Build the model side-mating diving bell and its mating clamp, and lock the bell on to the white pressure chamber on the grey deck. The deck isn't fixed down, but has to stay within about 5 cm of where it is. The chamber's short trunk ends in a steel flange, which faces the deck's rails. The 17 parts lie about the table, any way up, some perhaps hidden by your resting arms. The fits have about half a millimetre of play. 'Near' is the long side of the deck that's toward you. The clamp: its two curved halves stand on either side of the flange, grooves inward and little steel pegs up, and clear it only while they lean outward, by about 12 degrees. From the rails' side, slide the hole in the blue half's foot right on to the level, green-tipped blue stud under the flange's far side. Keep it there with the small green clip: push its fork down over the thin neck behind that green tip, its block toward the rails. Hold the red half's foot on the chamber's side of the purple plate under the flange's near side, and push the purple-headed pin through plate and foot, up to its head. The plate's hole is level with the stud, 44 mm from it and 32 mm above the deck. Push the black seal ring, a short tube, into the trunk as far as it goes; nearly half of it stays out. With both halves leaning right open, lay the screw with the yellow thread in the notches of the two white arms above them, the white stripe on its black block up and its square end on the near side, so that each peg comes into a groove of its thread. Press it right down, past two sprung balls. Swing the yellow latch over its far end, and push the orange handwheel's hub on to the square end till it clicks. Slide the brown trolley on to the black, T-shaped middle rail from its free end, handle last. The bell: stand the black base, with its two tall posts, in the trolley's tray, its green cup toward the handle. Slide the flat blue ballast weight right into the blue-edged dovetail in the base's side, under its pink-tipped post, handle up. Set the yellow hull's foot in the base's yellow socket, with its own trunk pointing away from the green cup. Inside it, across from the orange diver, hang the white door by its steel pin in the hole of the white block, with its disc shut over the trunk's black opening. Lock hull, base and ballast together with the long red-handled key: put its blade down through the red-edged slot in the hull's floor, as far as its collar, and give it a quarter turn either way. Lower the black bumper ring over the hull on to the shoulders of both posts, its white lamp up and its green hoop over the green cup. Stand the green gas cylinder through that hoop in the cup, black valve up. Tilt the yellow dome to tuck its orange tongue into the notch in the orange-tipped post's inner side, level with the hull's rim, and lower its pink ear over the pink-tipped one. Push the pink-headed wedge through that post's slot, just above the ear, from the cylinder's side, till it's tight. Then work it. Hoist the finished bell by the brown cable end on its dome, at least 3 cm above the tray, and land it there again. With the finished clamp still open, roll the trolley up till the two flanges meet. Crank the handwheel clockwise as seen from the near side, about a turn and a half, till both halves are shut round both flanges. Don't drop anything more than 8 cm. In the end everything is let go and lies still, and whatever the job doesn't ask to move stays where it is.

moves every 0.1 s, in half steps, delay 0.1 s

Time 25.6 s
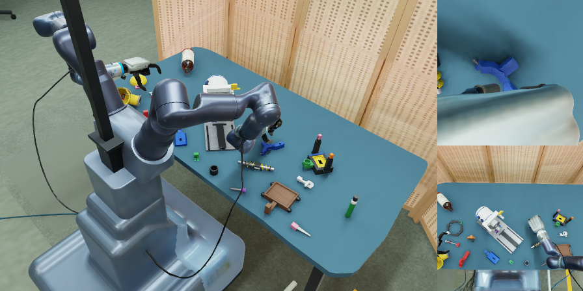C544 R557733508522597508515488598029e535642436 L430717580557582494556466575095e361635545

R509494494490466479500
R507494495490466481500
R507494495490466479500
R507494497490466479500
R508494499492466479500
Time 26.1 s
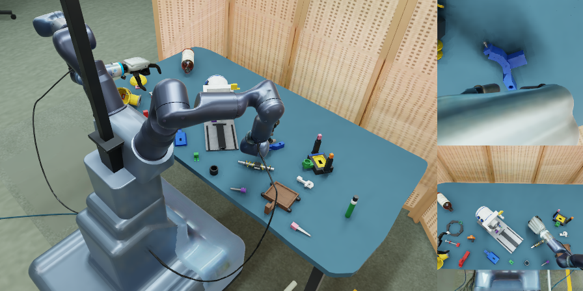C544 R558732507536593509484496599029e536638435 L430717580557582494556466575095e361635545

R510494498492468479500
R507496497490468479500
R510506500493474483500
R511516502496480489500
R502516502497488494500
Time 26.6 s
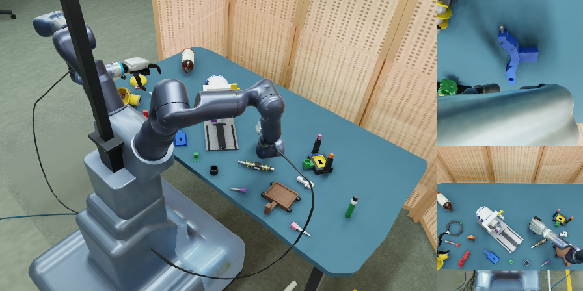C544 R561733507548586515458508591029e536638436 L430717580557582494556466575095e361635545

R502514498
R504514499
R504516499
R504516499
R504516499
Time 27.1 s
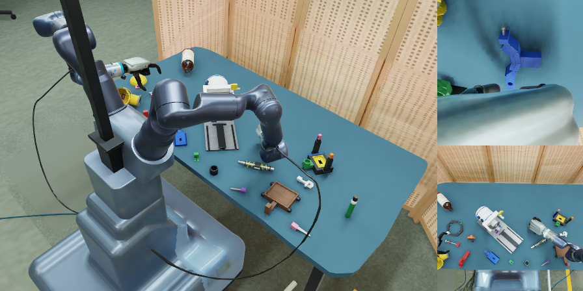C544 R562736507549586515456509590029e535642437 L430717580557582494556466575095e361635545

R504512499
R500506498
hold
hold
hold
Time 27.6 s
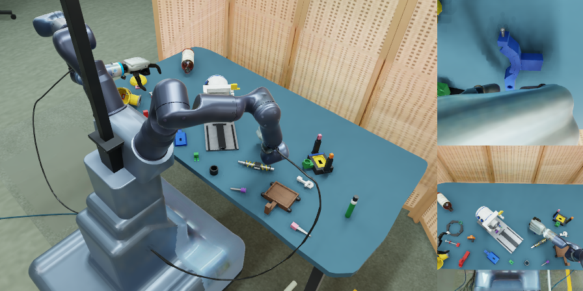C544 R562738507549586515456509590029e534644437 L430717580557582494556466575095e361635545

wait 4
R506510501
R511518502
R508520501
R504516499
R502510502
R502510502
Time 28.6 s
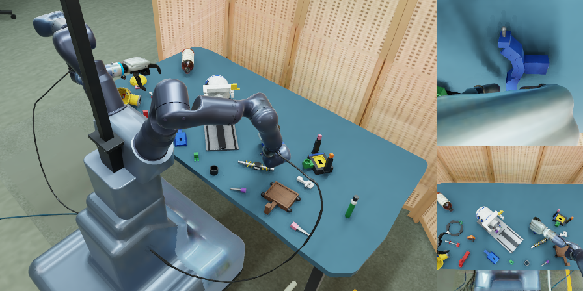C544 R565741507549586515457509590029e533649436 L430717580557582494556466575095e361635545

R504512501
R504512501
R502510502
R502510502
R502510502
